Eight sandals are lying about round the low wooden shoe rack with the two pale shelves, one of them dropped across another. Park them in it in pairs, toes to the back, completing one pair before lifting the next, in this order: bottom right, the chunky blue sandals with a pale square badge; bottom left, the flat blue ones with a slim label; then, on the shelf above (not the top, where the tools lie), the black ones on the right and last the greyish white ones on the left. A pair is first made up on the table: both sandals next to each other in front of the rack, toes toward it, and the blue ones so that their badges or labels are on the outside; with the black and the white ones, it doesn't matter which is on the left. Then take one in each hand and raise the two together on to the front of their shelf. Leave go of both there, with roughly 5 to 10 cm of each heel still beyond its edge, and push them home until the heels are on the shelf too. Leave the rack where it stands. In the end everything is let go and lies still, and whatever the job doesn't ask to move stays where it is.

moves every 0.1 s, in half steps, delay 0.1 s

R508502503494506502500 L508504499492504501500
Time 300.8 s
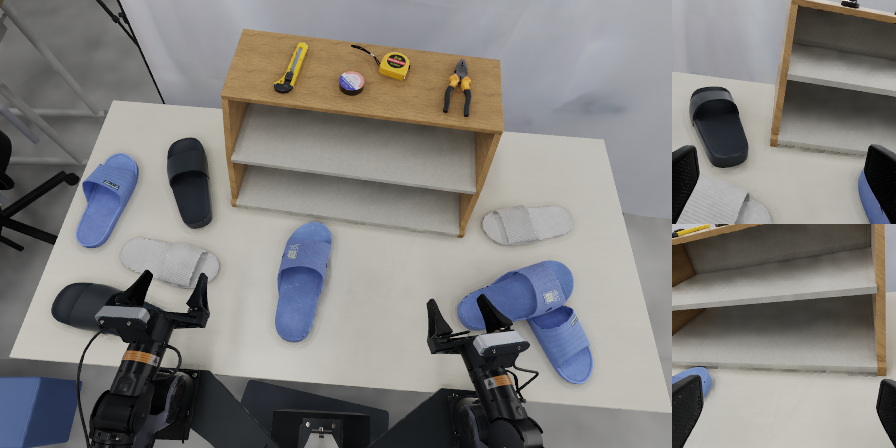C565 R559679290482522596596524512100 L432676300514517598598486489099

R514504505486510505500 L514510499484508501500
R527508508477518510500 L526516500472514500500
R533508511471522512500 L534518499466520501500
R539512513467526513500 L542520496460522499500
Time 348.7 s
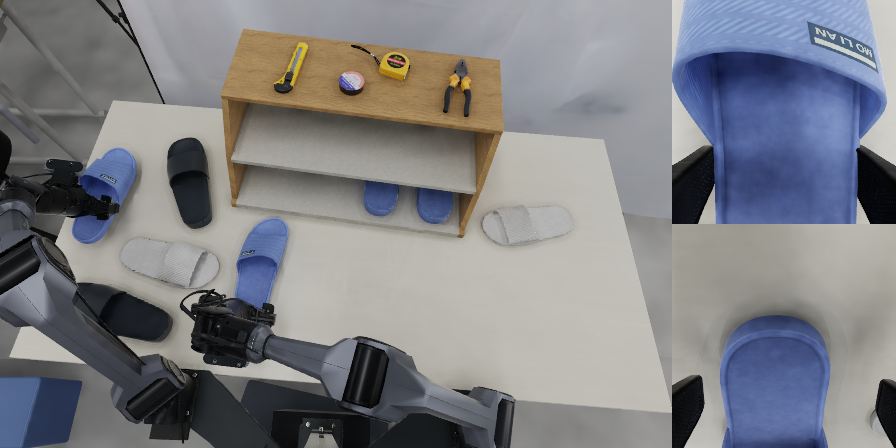C565 R456716294499593536401494514099 L365715355509591540599498483079

L494482501
L496492498
L498498498
hold
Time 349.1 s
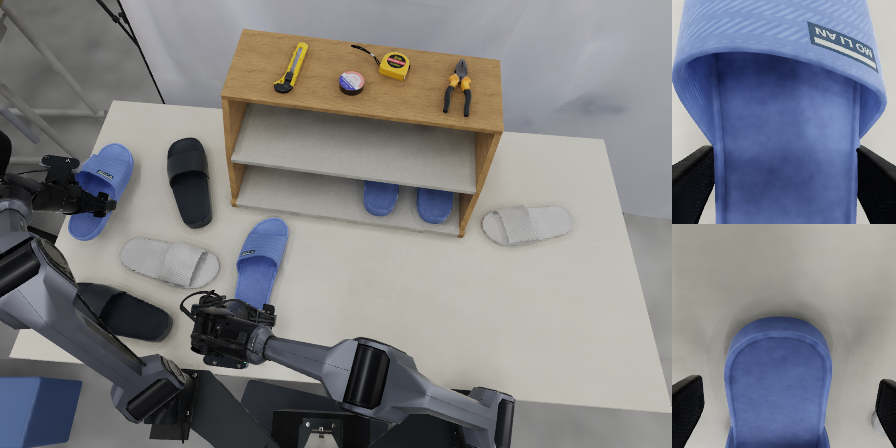C565 R456716293500593536401494515099 L365712356508591542598500483079

hold
R508498499500508504500 L512498495498498500490
R514496497501516506500 L527494492498496500490
R522494496501528512500 L545490484498490502490
R526492496501536514500 L561488485498488504490
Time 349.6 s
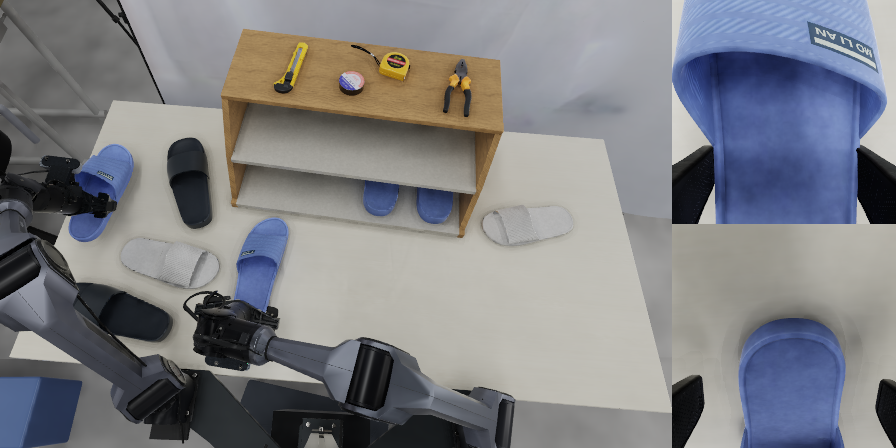C565 R460716292502594535403494523099 L368711354507591541599499485079

R530490496502542518500 L569484484499486506490
R530488496504544520500 L571484482501486506490
R532488495504546520500 L571484480502486506490
R532490495504546520500 L571484480502486506490
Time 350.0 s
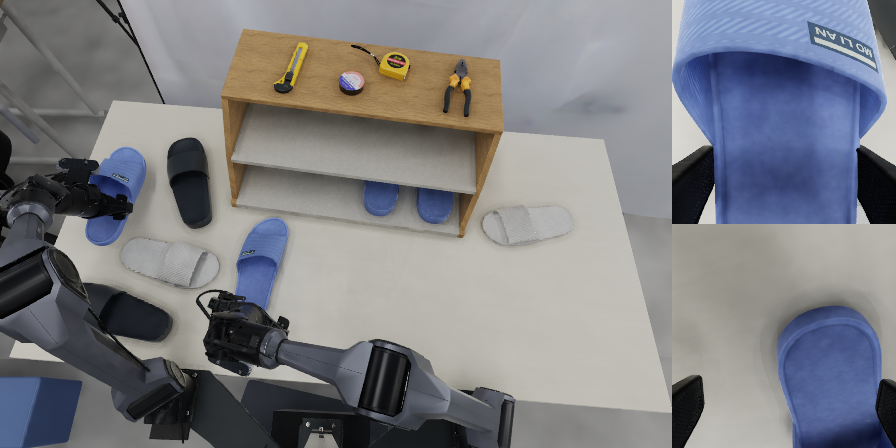C565 R465714291504593535411487543099 L378708351502592540600501491079

R532490495504546522500 L569484480504488506490
R532490495504546522500 L569484480504488506490
R532490495504546522500 L570486478506488505490
R532490495504546522500 L570488478506490505490
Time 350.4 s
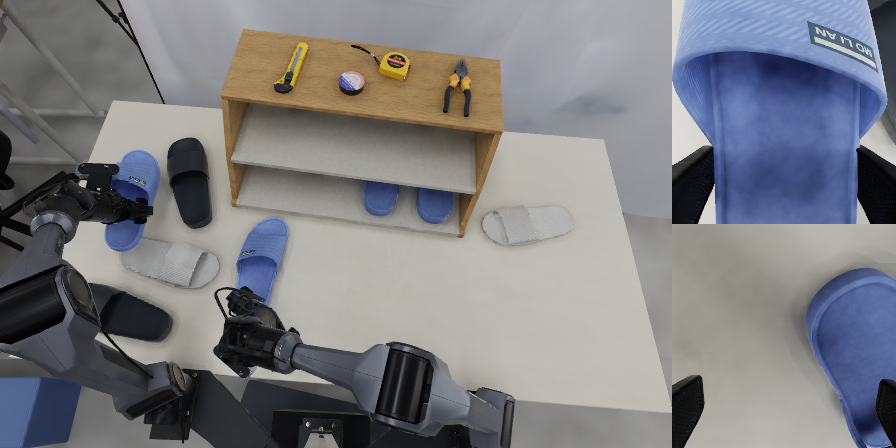C565 R472712289505593536427478565099 L390704346497592540600504498079

R534490495504546522500 L570490478506490503490
R534490495504546522500 L570490478508492503490
R534490495504546522500 L572490476508494503490
R534490495504546522500 L572492476510494501490
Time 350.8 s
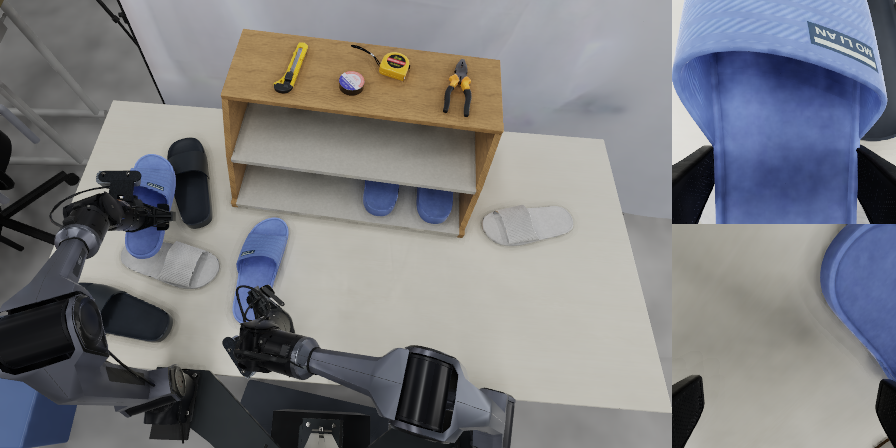C565 R479710287505593537449471581099 L403702341494591542600505503079

R534490497504546522500 L572494476510496501490
R534490497504546522500 L574494476510498501490
R534490497504546522500 L574494476510500499490
R534492497504546522500 L576494474510500499490
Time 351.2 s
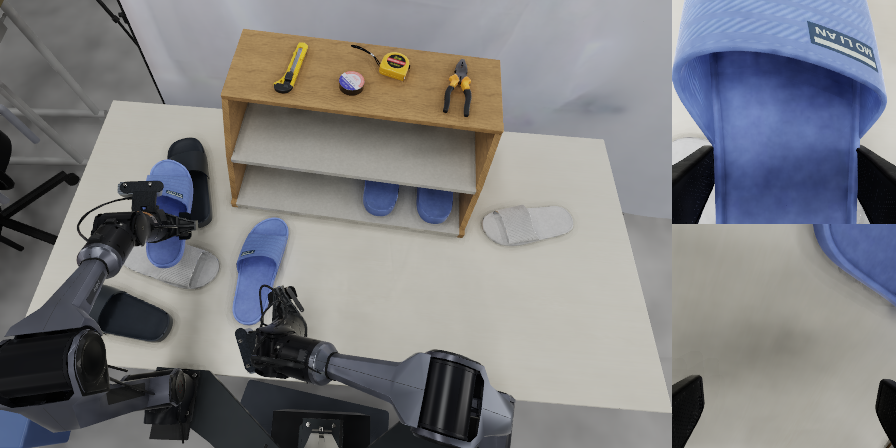C565 R486709285506593537475465590099 L415701336492589544600506506079

R536492499504546522500 L576496474510502497490
R536492499504546522500 L578496473510502497490
R536490499504546522500 L578498475510504495490
R536490499504548524500 L580498473510506495490
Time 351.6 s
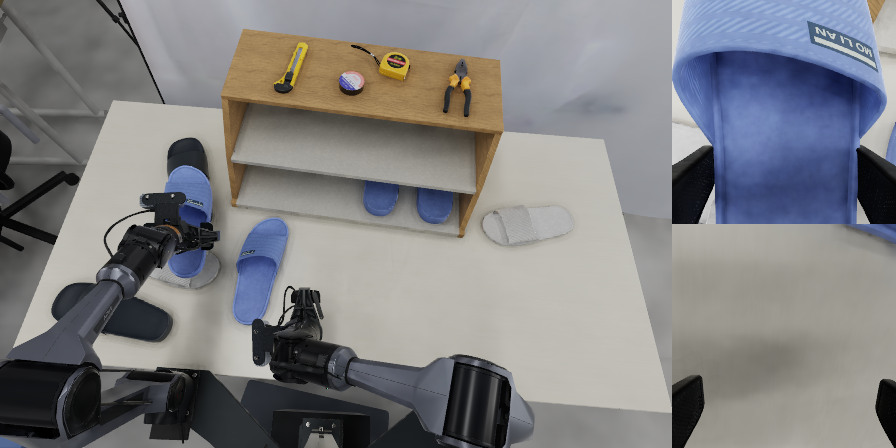C565 R493707283507593537503462593099 L427700330493588548600504506079

R536492499504548524500 L580500471508508495490
R536492499506546522500 L582502471506508496490
R536492497506546522500 L582504469504508496490
R536492497504546522500 L580506469502508496490
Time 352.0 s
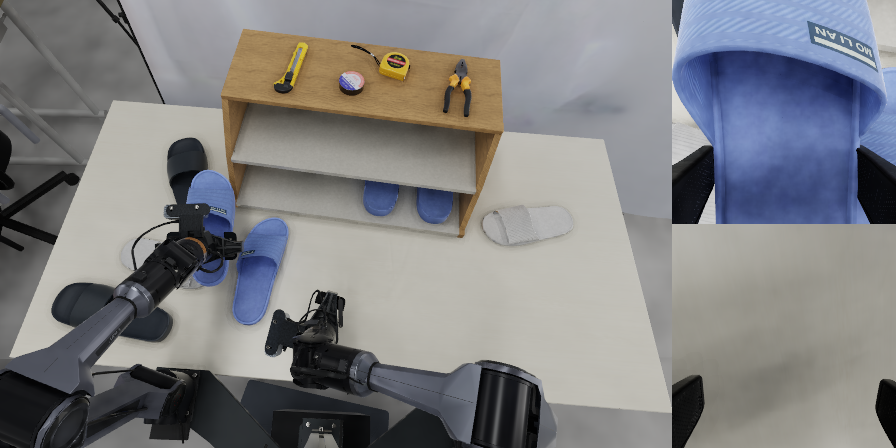C565 R501705281507592538534462586099 L442699325498585552600501502079

R536492497504546524500 L580508467502510496490
R536492497504546522500 L580508469502510496490
R536492497504546522500 L580510469500510498490
R536492497506546522500 L578512469498510500490
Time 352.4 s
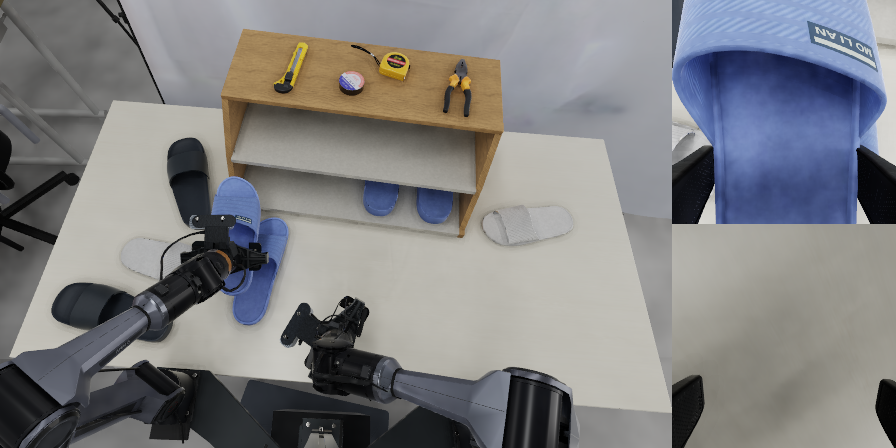C565 R507704280507592538556465575099 L454699321503584553600497498079

R538494497506546522500 L578516471496512502490
R538494497506546522500 L580518473498512502490
R538494497506546522500 L580520473496510502490
R538492497506546522500 L578522475496510504490
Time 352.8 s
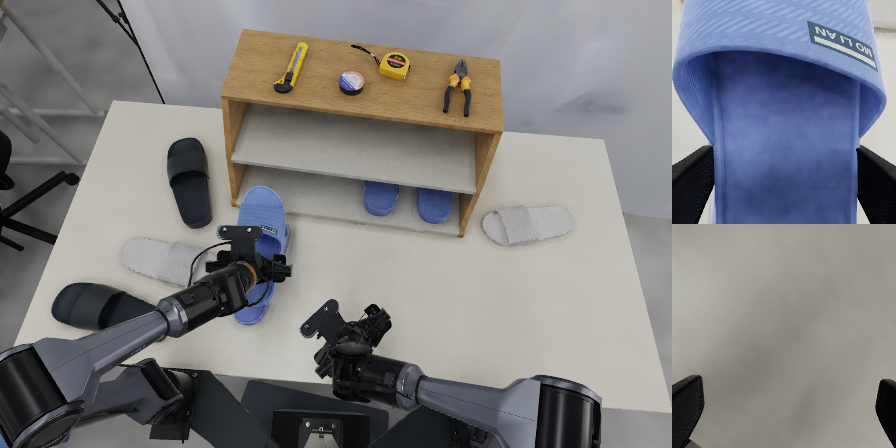C565 R514702278507592539577470556099 L467700315507585552600496493079

R538492497506546522500 L576524476494508504490
R538492497504546522500 L572528474494508504490
R538494497504546522500 L566532472495508506490
R540494495506546522500 L562536473493506507490
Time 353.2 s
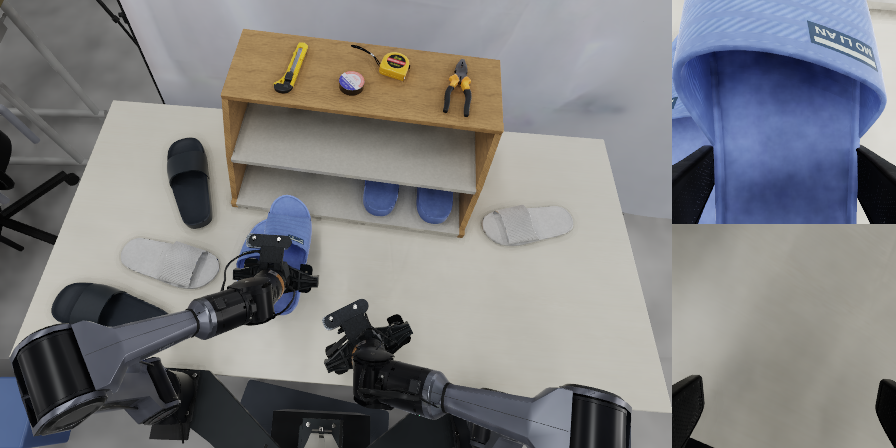C565 R520701277506592540592479533099 L480702311510586550599495488079

R542494494506546522500 L554542473493506509490
R544494494506546520500 L550546476493504509490
R544494494505546518500 L540550477491502509490
R544494494503544516500 L534550479491502509490
